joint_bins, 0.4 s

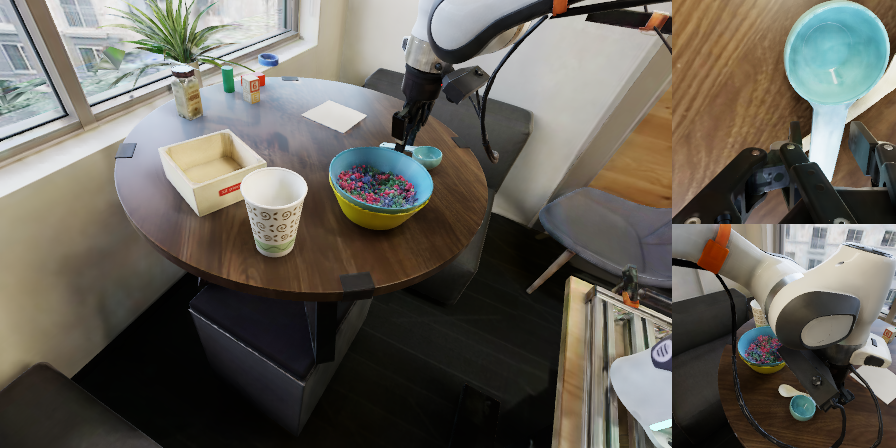R joints -6 15 -8 -110 3 126 -10, 595 -146 27, 0 0 -100, 12 99 0, 41. Camera 418 512 397, 31 -65 -69, -85 -52 11

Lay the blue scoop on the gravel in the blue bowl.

128 128 128 128 128 128 129 0
